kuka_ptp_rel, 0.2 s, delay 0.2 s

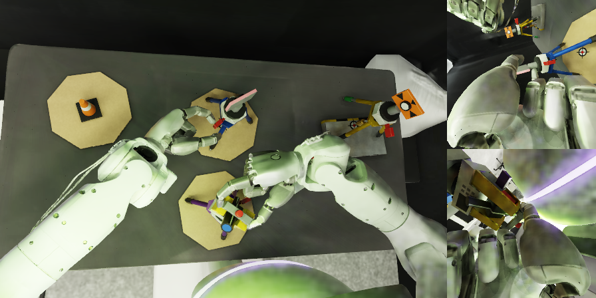R joints 44 -41 37 104 -83 37 27, 280 23 255, -68 62 -39, -68 -74 1, 60, tips -58 -55 202, -57 -128 201, -29 -73 101, -9 -77 96, 11 -85 87. L joints 75 -56 1 102 -31 -7 -11, 465 43 205, -7 -94 -34, 85 12 -51, 35, tips -47 74 196, -46 117 196, -23 80 98, -2 81 92, 15 86 84. Camera 324 163 857, 14 -20 -97, -11 -98 19

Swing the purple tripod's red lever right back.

R: GRIP(47.9)
L: PTP_REL {A1 1.07, A2 -0.65, A3 -1.12, A4 0.43, A5 2.43, A6 2.95, A7 -0.15}
L: GRIP(37.4)
